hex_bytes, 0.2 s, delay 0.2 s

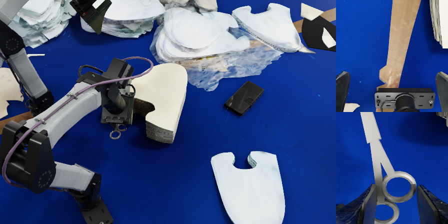R -159 788 579, 6 92 39, 100 -2 -10, 39. L -260 618 878, 35 91 23, 56 -1 -83, 86. Camera 928, -1 78 62, 100 1 0

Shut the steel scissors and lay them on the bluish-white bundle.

77F9367AA7F17EE7C6FFF80080080080080080000A
